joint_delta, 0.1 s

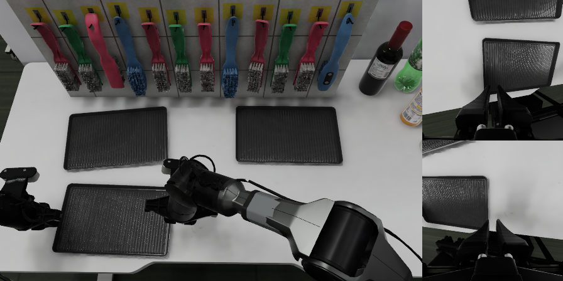R joints 63 124 -91 7 55 57, 206 101 76, 0 19 -98, -2 -98 -19, 14. L joints 37 83 -35 -19 50 50, 190 380 84, 9 -22 -97, -3 -98 21, 14. Camera -6 -2 853, 46 4 -89, 3 -100 -3

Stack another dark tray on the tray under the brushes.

R522520489499479525499 L532526519482458549499
